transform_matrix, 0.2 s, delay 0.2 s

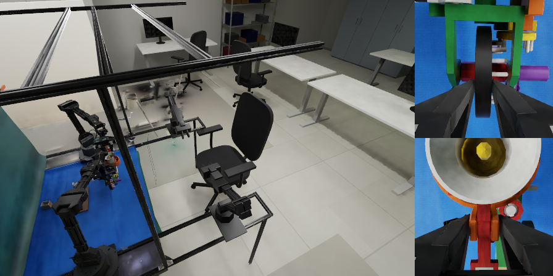R -159 -179 213, -4 29 -96, 100 -4 -5, 22. L -120 5 162, -2 -27 -96, -100 4 1, 14. Camera -346 1033 1182, -32 -70 -63, -91 42 0
right matrix: 0.050 0.998 -0.037 -0.159 0.955 -0.037 0.293 -0.179 0.291 -0.050 -0.955 0.213; gripper: 0.022
left matrix: -0.033 -0.999 -0.024 -0.120 -0.963 0.038 -0.267 0.005 0.268 0.014 -0.963 0.162; gripper: 0.014

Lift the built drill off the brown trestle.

right matrix: 0.040 0.999 -0.005 -0.157 0.961 -0.037 0.273 -0.177 0.272 -0.016 -0.962 0.177; gripper: 0.000
left matrix: -0.027 -1.000 -0.013 -0.118 -0.963 0.029 -0.267 0.004 0.267 0.005 -0.964 0.133; gripper: 0.000
